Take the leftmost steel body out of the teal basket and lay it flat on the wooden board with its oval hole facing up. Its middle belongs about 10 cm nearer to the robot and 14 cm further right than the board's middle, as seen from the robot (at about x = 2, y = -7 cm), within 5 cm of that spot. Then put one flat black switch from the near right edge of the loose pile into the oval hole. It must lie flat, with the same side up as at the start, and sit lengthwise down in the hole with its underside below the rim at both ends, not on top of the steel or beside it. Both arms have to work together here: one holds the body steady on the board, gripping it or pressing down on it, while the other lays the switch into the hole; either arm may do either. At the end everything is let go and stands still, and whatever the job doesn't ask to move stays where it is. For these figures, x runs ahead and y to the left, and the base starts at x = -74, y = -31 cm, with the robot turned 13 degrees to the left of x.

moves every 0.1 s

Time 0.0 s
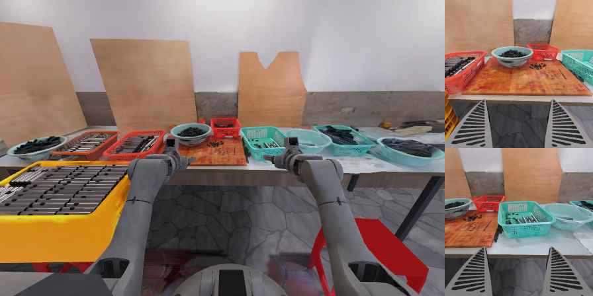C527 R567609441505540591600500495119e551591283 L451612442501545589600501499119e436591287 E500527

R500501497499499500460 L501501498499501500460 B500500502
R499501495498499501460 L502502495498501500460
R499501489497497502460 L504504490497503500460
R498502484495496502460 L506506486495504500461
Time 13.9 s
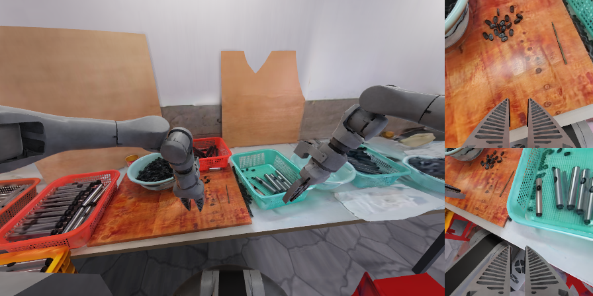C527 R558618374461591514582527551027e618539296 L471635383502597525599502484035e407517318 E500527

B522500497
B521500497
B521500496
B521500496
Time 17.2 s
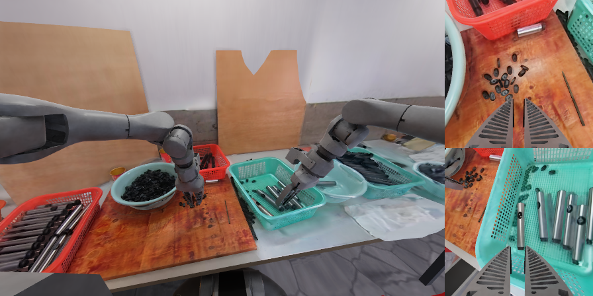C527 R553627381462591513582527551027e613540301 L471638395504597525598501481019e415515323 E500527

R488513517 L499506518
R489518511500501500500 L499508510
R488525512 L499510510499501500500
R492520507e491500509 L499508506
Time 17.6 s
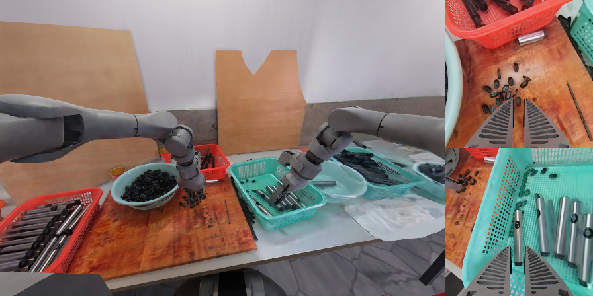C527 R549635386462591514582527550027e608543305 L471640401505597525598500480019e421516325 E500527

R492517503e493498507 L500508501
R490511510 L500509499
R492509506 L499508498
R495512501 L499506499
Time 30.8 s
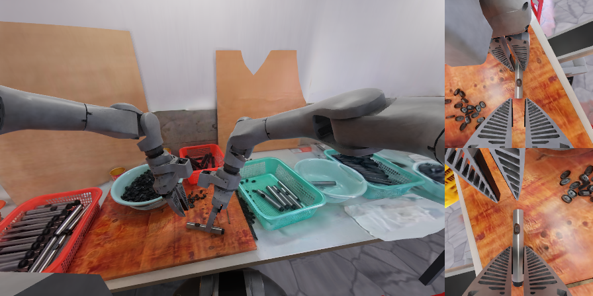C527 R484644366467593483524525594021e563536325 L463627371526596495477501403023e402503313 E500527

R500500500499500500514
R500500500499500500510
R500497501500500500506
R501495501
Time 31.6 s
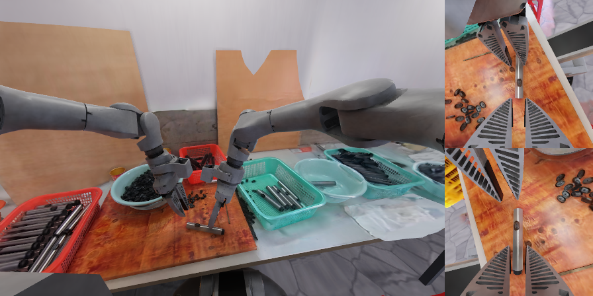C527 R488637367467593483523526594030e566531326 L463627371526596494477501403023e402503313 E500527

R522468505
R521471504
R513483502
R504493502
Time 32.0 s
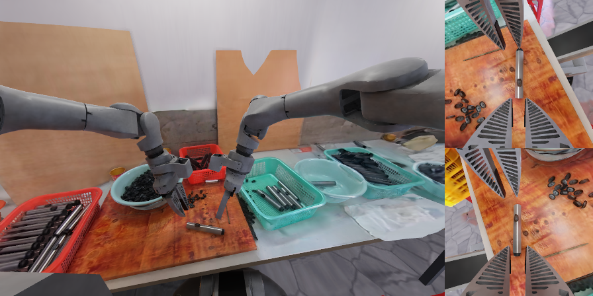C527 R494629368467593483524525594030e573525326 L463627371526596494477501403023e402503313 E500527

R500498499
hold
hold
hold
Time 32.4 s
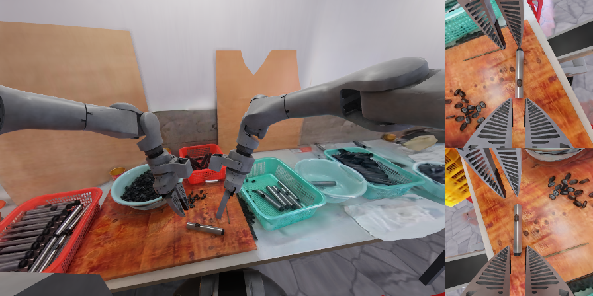C527 R494628368467593483524526594030e573524326 L463627371526596494477501403023e402503313 E500527

hold
hold
hold
hold
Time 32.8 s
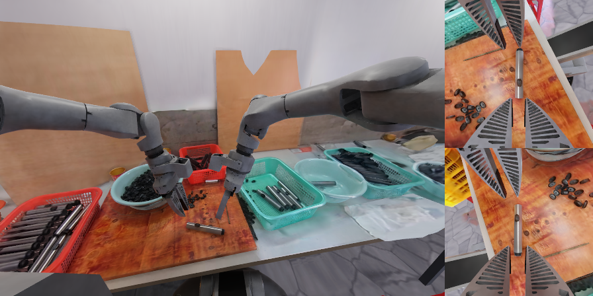C527 R494628368467593483524526594030e573524326 L463627371526596494477501403023e402503313 E500527

hold
hold
hold
hold
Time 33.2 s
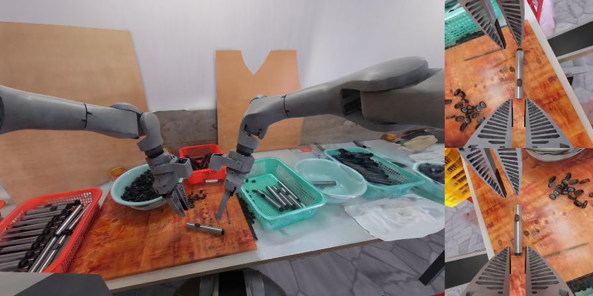C527 R494628368467593483524526594030e573524326 L463627371526596494477501403023e402503313 E500527

done
